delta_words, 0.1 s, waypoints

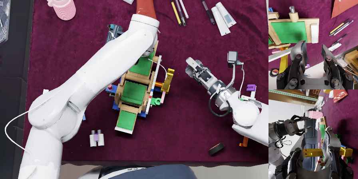R 182 1120 366, -63 15 76, 26 97 2, 42. L 44 1133 447, 10 94 31, 24 -33 91, 33. Camera 1326, 0 97 24, 100 0 0

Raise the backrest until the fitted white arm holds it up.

R right 0 tipaway 0 open 1 L left 2 away 1 tipleft 1 close 1
